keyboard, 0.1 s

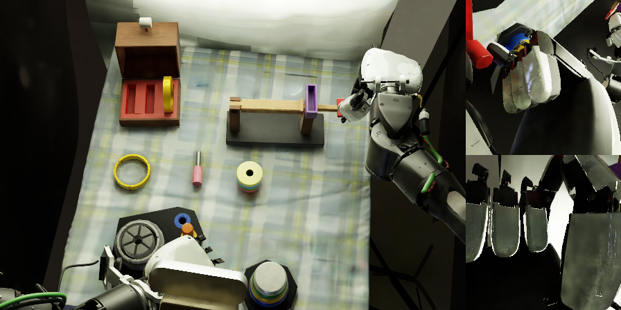R 195 906 532, -63 67 39, -52 0 -85, 0, tips 43 84 63, 45 58 67, 27 75 4, 41 71 -10, 53 70 -27. L -66 954 211, 18 97 -16, 75 -3 66, 19, tips 20 -93 80, 19 -48 81, 19 -74 17, 37 -73 8, 51 -74 -6. Camera 1016, 0 90 43, 100 0 0

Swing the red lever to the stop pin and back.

L> r1 x19
